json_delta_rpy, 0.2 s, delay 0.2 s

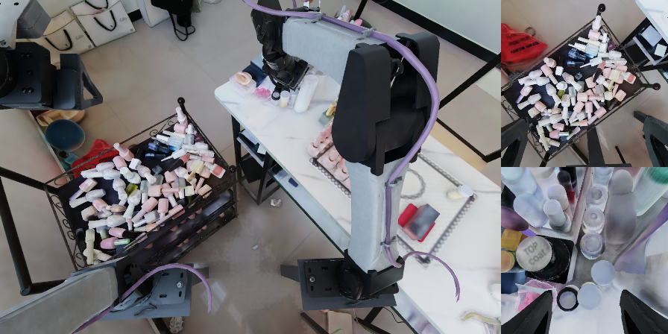R 527 -138 220, 46 -36 -81, -64 -77 -2, 52. L 274 272 416, 44 -1 -90, -1 -100 1, 90. Camera 41 5 665, 41 -4 -91, -4 -100 3

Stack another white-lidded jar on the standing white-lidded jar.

{"right": {"position": {"x": -0.1, "y": -0.2, "z": -0.2}, "rotation": {"roll": -0.1, "pitch": 0.3, "yaw": -0.2}}}
